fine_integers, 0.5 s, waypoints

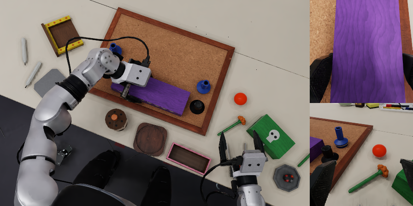R 308 -222 93, 89 40 -22, 41 -91 -1, 81. L 348 70 36, 1 -64 -77, -100 -2 0, 80. Camera 147 -46 849, 21 8 -97, 37 -93 0
30838,-22197,9310,-22111,-4559,-17712,8055,34848,6963,3642,18381,-17988,6674,8024

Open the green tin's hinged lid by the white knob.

30418,-22701,8945,-24142,-1697,-18040,4512,34735,9650,7011,18880,-17289,7537,8180
